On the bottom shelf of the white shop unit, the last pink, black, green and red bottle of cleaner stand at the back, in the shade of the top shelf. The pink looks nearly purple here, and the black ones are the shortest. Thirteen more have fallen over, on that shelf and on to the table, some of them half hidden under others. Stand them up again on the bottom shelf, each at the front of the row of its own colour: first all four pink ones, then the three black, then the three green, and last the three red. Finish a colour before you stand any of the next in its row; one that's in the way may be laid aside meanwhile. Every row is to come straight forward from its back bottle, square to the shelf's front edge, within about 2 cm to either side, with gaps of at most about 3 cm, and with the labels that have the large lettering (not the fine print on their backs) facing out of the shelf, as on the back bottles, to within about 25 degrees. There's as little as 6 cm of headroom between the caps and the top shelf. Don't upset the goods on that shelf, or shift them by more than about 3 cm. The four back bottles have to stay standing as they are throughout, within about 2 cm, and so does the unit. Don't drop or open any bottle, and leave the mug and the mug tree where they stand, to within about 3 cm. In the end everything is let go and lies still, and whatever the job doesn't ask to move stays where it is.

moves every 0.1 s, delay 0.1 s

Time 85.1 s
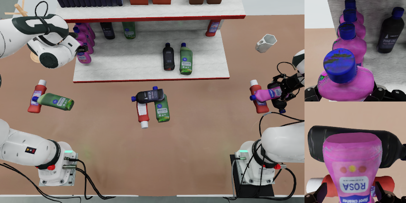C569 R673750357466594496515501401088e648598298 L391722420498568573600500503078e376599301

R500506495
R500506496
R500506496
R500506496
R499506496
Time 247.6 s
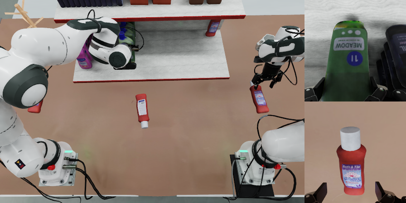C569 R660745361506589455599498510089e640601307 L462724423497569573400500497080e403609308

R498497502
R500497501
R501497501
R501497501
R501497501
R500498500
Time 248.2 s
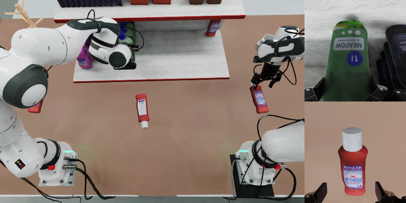C569 R659745362507589455599498511089e640601307 L462724423497569573400500496080e403609308

R500498499
R500498499
R500498499
R501503497 L502502508
R503507495 L505505515
R505516491 L505507520
R506524487 L506510524
R505530485 L507513526
R505534484 L507515526500502500490
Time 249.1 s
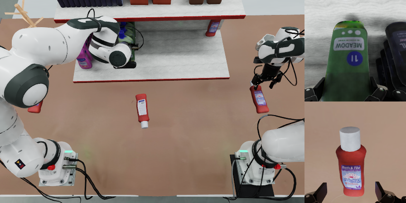C569 R660747361507589455599498510089e641601308 L462723425497568573400500496080e403610309

R504533486 L507517523
R504530488 L507518521
R503523491 L508515517
R503520492 L507514513
R503518493 L505513511499502498490
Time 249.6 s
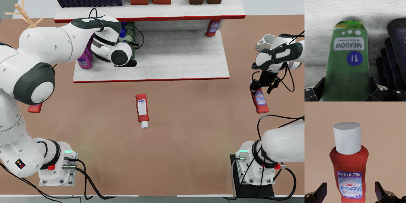C569 R661755357506589455599498510089e641603312 L461726429495567574400498495080e405612312

R503516494 L505512509499502498490
R503516493 L507512511498502498490
R503516493 L509512513498502498490
R503514494 L509511513498502498490
R501513494 L507511510498502498490
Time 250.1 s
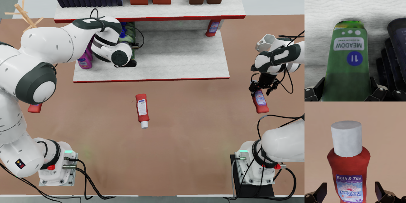C569 R661758355506589455599498510089e641604313 L461727430495567574400498495080e406613312

R499512494 L504512506498502498490
R498512494 L503511504498502498490
R498511495 L503511504498502498490
R499510496 L503511504498502498490
R499509497 L503511504498502498490
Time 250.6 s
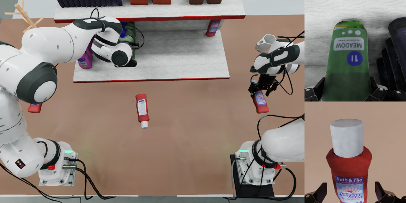C569 R661759355506589455599498510089e641604314 L461727430495567574400498496080e406613313

R499509497 L503511504498502498490
R499509497 L503511504498502498490
R499508497 L503511504498502498490
R499506498 L502510505498501498490
R499503499 L502507505
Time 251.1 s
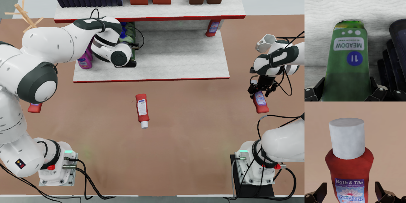C569 R661761354506589455599498510089e641605315 L461728430497567574400499497080e406614313

L503506504
L503506504
R500498501 L504506502
R500498501 L504506501
R500498501 L503506499
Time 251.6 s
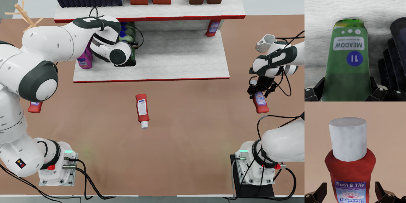C569 R660762354507589455599498511089e641605316 L461729432498567574400500497080e406614314

R500498501 L503506498
R500498501 L503506496
R500498501 L503506496
R500498501 L503506495
R500498501 L503506495
R500498501 L503505495499501500514
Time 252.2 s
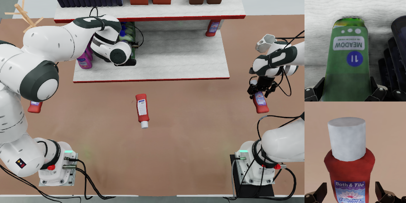C569 R661762354507589455599498510089e641605316 L461729433498567574400500497080e406615315

L503505495499501500508
R500498500 L503505495499501500508
R500499500 L502504496
L498500495499500501500
R499499499 L496495494
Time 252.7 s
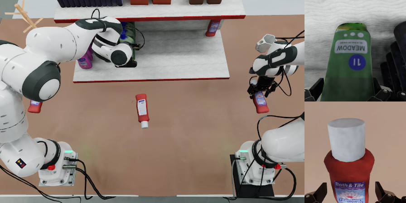C569 R661762354507589455599498510089e641605316 L463732431498569573400500498088e407616315

L494493490498499500500
R499500499 L493493485
R499500499500500500460 L492487479
R499500498500500500460 L491480473
R499500498500500500460 L491472464496497499500
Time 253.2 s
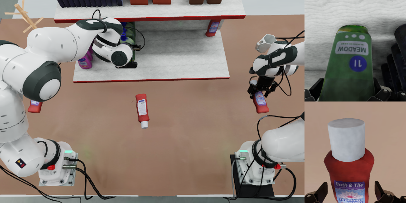C569 R661762354507589455599497510068e641605316 L463732429499569572400500499088e406615314

R499501498500500500460 L491466456494495497500
R499495498500500500460 L490467449493493497500
R499488498500500500460 L488471445493493497500
R499475498500500500460 L483475443494493499500
R499463498 L478477443495494500500
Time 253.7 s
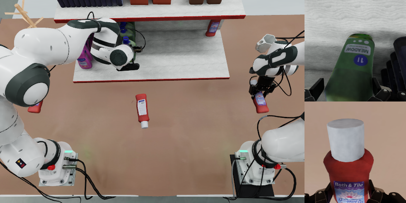C569 R661761354507589455599497510065e641605314 L466726419501574567400507494088e402609309

R497452499506501497490 L473464450498497503500
R495446500513503494490 L470451457500499505500
R489446501519504492490 L467435465505502508500
R483448500523504490490 L466425469508506510500
R485463498518502493490 L469442473507504509500
